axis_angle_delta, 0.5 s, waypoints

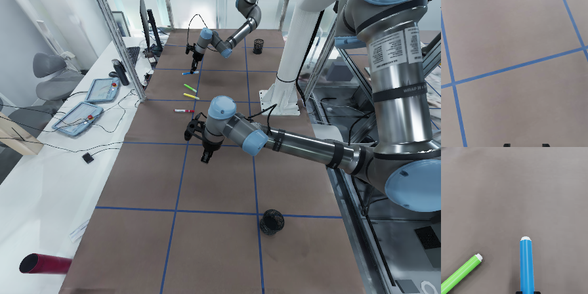R 650 -270 71, 44 9 -90, 12 -99 -5, 14. L 453 638 256, 21 -6 -98, -27 -96 0, 34. Camera 380 1054 923, 2 -58 -82, -100 -3 0

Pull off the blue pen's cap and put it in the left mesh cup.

right position: -7.9 12.2 18.3; rotation: 0.23 0.52 -0.83 36.1; gripper: 0.0
left position: -0.3 -20.0 12.6; rotation: -0.38 -0.47 -0.80 19.2
